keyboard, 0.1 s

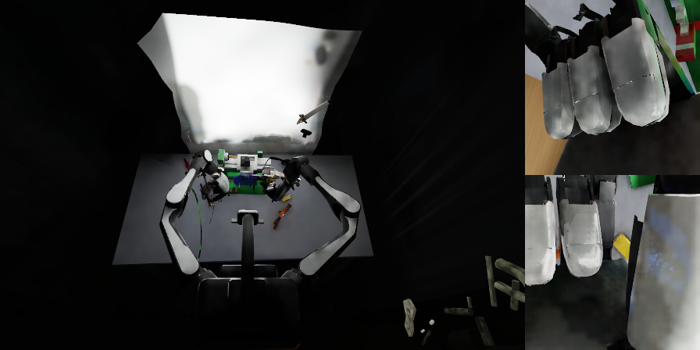R 27 1140 639, -56 46 69, 3 -82 57, 22, tips 39 99 68, 43 50 73, 26 76 4, 40 74 -8, 53 73 -26. L -234 1231 582, -34 41 -85, 76 66 1, 28, tips 36 -100 71, 36 -46 72, 20 -73 12, 33 -72 -2, 47 -71 -16. Camera 1301, 2 86 51, 100 -2 0

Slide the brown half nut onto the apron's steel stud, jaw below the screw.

R> z6 L> a1 z6
